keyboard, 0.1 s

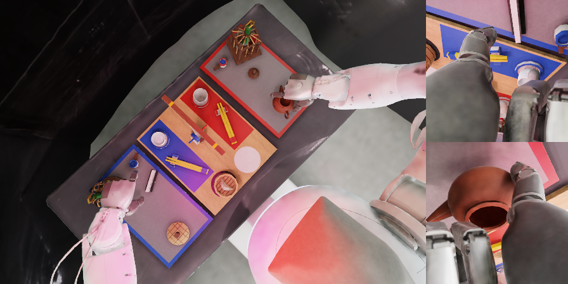R 278 939 238, -1 100 0, 82 1 -57, 81, tips -59 -49 200, -59 -148 200, -25 -78 96, -5 -80 91, 13 -87 81. L -260 859 -85, 0 100 0, -30 0 95, 62, tips -54 60 199, -54 133 199, -27 76 99, -5 79 94, 13 84 84. Camera 1010, 0 100 9, 100 0 0

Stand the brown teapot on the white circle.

R> a12 r3 s20 q2 x43
